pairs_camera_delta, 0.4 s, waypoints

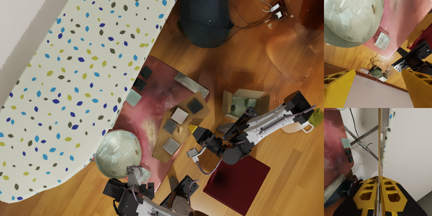R 114 76 1036, -80 -60 7, -5 -6 -100, 2. L -107 336 1108, 1 12 99, 100 -2 0, 93. Camera 1304, 1 -10 -99

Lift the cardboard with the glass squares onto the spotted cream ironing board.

R: position x=-49 y=-50 z=-96 rotation rx=-0.1 ry=-3.7 rz=-7.8 grip=-2 | L: position x=+0 y=+0 z=+0 rotation rx=-0.1 ry=+0.0 rz=+0.0 grip=-1
